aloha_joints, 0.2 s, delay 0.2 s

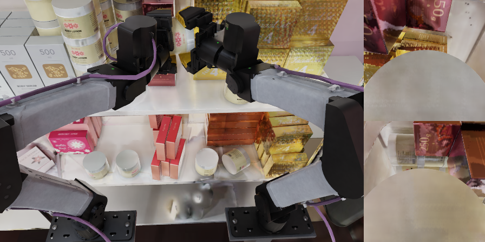R joints 22 71 46 23 -20 87, 359 -13 216, 75 66 -3, 1 -5 -100, 92. L joints -36 68 50 11 -17 -99, 353 19 215, 94 -33 -12, 16 7 98, 90. Camera -245 8 567, 67 -2 -75, -4 -100 0
[-0.634, 1.193, 0.867, 0.193, -0.294, -1.732, 0.97, 0.378, 1.233, 0.809, 0.393, -0.342, 1.520, 0.99]

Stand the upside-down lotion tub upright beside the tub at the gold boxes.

[-0.632, 1.196, 0.871, 0.194, -0.288, -1.729, 0.79, 0.375, 1.232, 0.809, 0.402, -0.339, 1.520, 1.00]
